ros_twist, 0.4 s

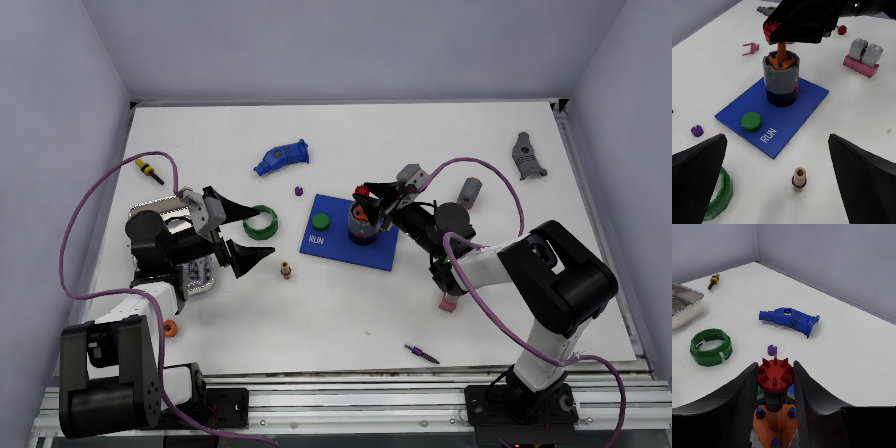R 375 -20 170, 67 73 12, 74 -68 2, 29. L 283 178 182, 39 -92 0, -92 -39 1, 85. Camera -155 47 969, 50 -1 -87, -1 -100 1

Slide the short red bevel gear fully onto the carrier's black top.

right_twist: {linear: {x: -0.013, y: -0.015, z: -0.001}, angular: {x: 0.00, y: 0.00, z: 0.00}}
right_gripper: {position: 0.000}
left_twist: {linear: {x: 0.000, y: 0.000, z: 0.000}, angular: {x: 0.00, y: 0.00, z: 0.00}}
left_gripper: {position: 0.086}
